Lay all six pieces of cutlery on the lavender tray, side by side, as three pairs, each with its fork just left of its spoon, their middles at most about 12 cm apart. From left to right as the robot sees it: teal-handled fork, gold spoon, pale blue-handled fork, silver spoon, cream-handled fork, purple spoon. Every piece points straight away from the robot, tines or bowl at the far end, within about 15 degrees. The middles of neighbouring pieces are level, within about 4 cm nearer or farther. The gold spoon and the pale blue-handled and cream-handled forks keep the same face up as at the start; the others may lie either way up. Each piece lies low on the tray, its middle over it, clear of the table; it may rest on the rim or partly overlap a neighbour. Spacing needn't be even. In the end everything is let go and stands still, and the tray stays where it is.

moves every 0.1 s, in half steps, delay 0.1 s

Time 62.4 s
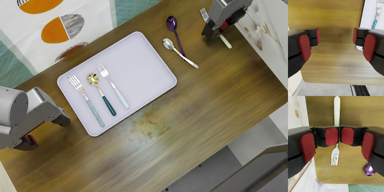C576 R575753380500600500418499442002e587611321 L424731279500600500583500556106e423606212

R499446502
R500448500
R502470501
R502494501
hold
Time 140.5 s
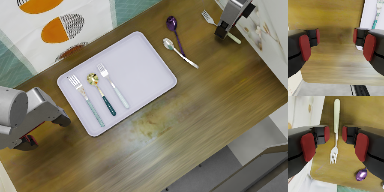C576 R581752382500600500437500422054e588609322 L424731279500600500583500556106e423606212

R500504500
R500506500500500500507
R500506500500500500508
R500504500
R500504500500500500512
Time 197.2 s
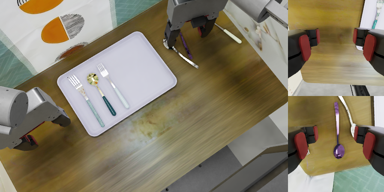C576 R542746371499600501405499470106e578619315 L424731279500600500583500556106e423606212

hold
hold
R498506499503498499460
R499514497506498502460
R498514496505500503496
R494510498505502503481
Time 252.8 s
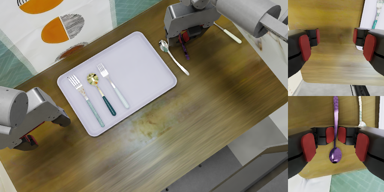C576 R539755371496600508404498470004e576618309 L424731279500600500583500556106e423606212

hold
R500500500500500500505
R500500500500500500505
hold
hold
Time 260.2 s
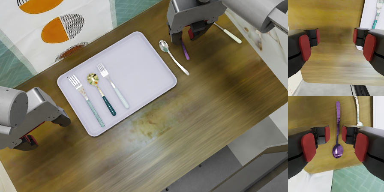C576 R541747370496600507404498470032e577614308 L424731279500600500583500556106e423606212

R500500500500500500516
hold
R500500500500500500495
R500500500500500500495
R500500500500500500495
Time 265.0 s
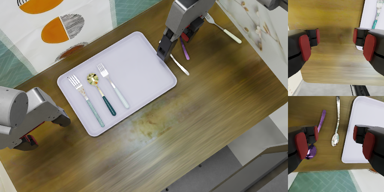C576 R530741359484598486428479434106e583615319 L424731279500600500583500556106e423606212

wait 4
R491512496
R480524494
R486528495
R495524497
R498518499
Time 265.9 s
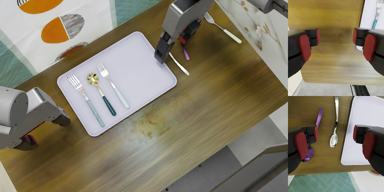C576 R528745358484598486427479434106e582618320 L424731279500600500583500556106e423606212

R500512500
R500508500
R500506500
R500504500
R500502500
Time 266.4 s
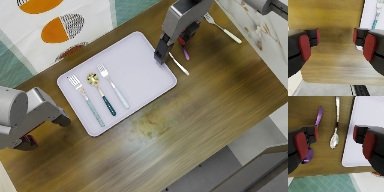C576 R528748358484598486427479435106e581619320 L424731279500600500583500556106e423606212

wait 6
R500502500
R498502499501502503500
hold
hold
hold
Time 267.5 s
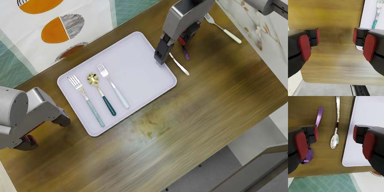C576 R528748358483598487427479435106e581618320 L424731279500600500583500556106e423606212

hold
hold
hold
hold
hold
R501502498
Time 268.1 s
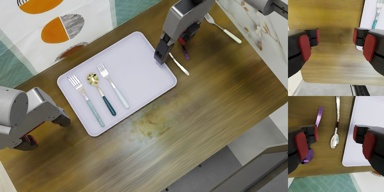C576 R528748358483598487427479435106e581618320 L424731279500600500583500556106e423606212

R505500496499498497500
R508500491
R510502485
R512500482
R516498480
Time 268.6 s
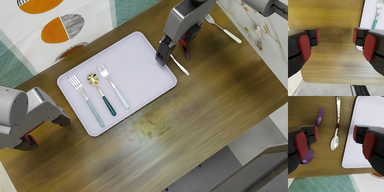C576 R530748357484598487428480434106e581617318 L424731279500600500583500556106e423606212

R517500475
R517502475
R510500485
R510498485
R514500480
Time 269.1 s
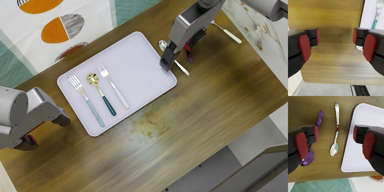C576 R533748352484598487428480434106e581611314 L424731279500600500583500556106e423606212

R512500482
R510500485
R510500485
R510500485e509480497
R509500487e510482500
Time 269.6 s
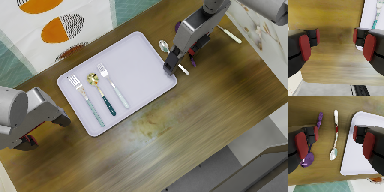C576 R536748348484598487428480434106e582607310 L424731279500600500583500556106e423606212

R508500488
R508500491
R508500491
R507502490
R506502492
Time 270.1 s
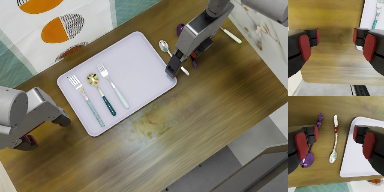C576 R538748345484598487428480434106e583604309 L424731279500600500583500556106e423606212

R506500492
R505500493
R505500493
R505500493
R505500493
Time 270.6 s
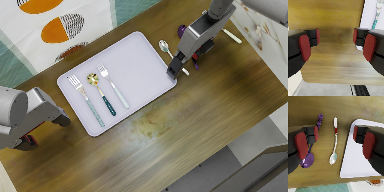C576 R539749344484598487428480434106e584603308 L424731279500600500583500556106e423606212

R503500495e508490503
R503500495e509490504
R503500492
R503500495
R503500495
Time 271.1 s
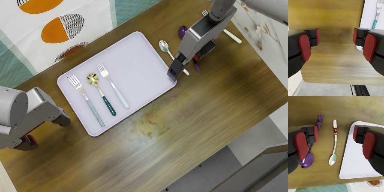C576 R540748343484598487428480434106e585601308 L424731279500600500583500556106e423606212

R503500495
R503500495
R502500497
R503500495
R503500495
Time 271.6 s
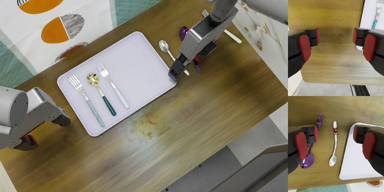C576 R541748342484598487428480434106e585601308 L424731279500600500583500556106e423606212

R503500495
hold
hold
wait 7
R500502500501502503500
R501502498
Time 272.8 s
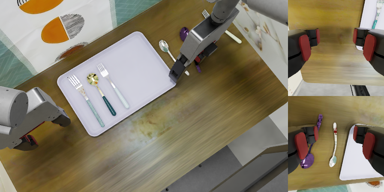C576 R541749341484598487427479434106e585600307 L424731279500600500583500556106e423606212

R501500498
R506500492
R510500485
R515500479
R516500477
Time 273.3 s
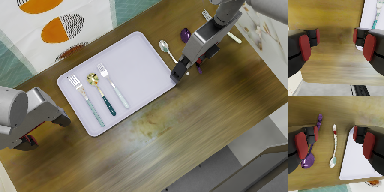C576 R543748339483598488427479435106e586598306 L424731279500600500583500556106e423606212

R511500483
R511500483
R515500479
R512500482
R512500482e512486501
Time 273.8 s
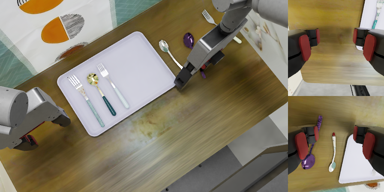C576 R546748334483598488427479435106e587595303 L424731279500600500583500556106e423606212

R514500480e514484500
R511500483
R513500485
R513500485
R511500483
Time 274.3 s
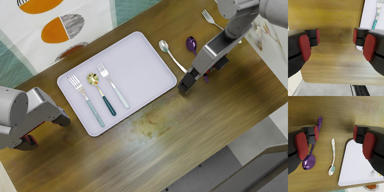C576 R549749330483598488427479435106e590592301 L424731279500600500583500556106e423606212

R507500490
R507500490
R509500487
R509500487
R507500490e509492504
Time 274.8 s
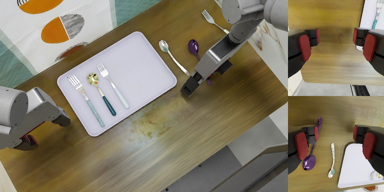C576 R551749327483598488427479435106e591590299 L424731279500600500583500556106e423606212

R507500490e510492507
R507500490
R506500492
R506500492
R505500493
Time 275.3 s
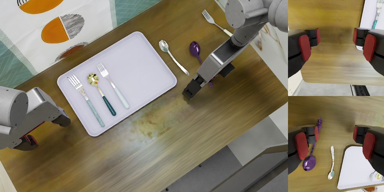C576 R553749324483598488427479435106e592588299 L424731279500600500583500556106e423606212

R505500493
R503500495
R503500495
R503500495
R503500495
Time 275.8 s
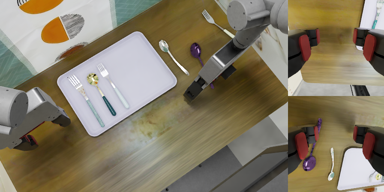C576 R554749323483598487427479435106e593588298 L424731279500600500583500556106e423606212

R502500497
R502500497
R503502495
R503502495
R503500495
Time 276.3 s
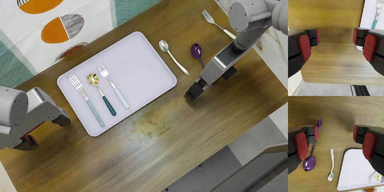C576 R555749322483598488427479435106e593587298 L424731279500600500583500556106e423606212

R503500495
R503500495
R503500495
R502500497
hold
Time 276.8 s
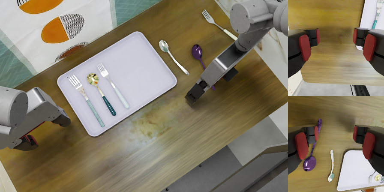C576 R555749321483598488427479435106e593587297 L424731279500600500583500556106e423606212

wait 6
R500502500499498497500
hold
R502500497
R503500495
R507500490
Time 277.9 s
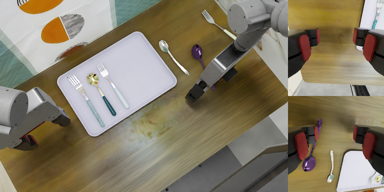C576 R555749321484598487428479434106e593587297 L424731279500600500583500556106e423606212

R510500485
R514500480
R516500477
R511500483
R510500482e513490502
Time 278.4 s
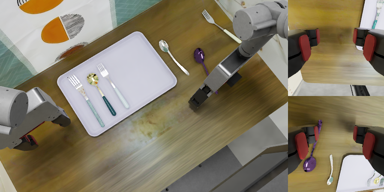C576 R558749317484598487428479434106e594585294 L424731279500600500583500556106e423606212

R513500477e514488500
R511500481
R524504458e513488492
R519500465
R511502483
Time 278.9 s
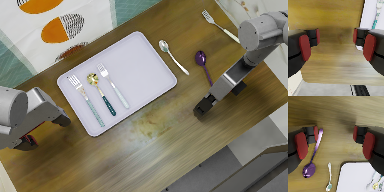C576 R562749309485598486427479435106e596584293 L424731279500600500583500556106e423606212

R509502487
R512504479
R508502484
R507502486
R512502482
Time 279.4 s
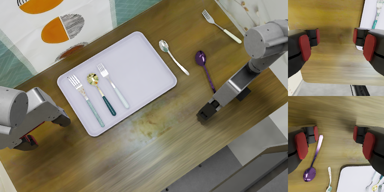C576 R565750306485598486427479435106e597582291 L424731279500600500583500556106e423606212

R510504485
R507504486
R508502484
R510500482e513492502
R508498488e511494505
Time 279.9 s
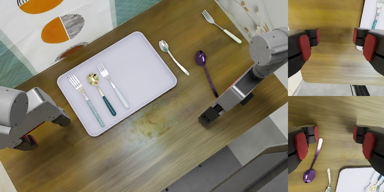C576 R567750303484598488428480434106e599581290 L424731279500600500583500556106e423606212

R508498488
R520502467
R514502476
R505504489
R503502492
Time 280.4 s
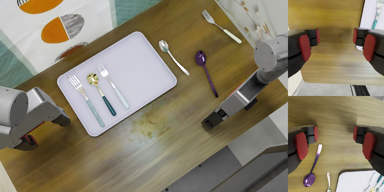C576 R569750299484598487427479434106e600580289 L424731279500600500583500556106e423606212

R506500492
R506500492
R506498492
R506498492
R514502473
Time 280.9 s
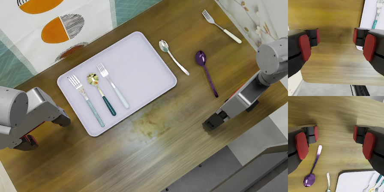C576 R570750298484598487427479434106e601579288 L424731279500600500583500556106e423606212

R507502486e507496507
R503500495e506496509
R503500495
R502500497
R503500495
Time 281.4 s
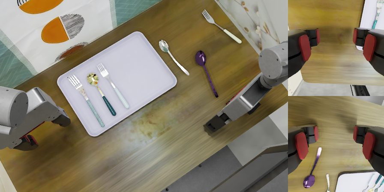C576 R571750296484598487428479434106e602578289 L424731279500600500583500556106e423606212

R503500495
R503500495
R503500495
R503500495
R503500495
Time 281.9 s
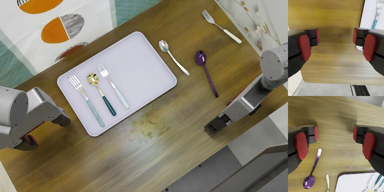C576 R571750295484598487428479434106e602578288 L424731279500600500583500556106e423606212

R503500495
R503500495
R501500496
hold
hold
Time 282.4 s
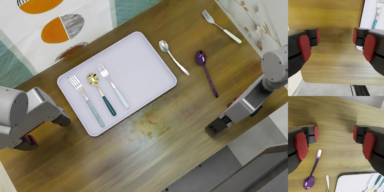C576 R572750294484598487428480434106e603578288 L424731279500600500583500556106e423606212

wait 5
R501488498
R501476498
R497466505
R495462511
R488472525500502500500
R480482537500504500500
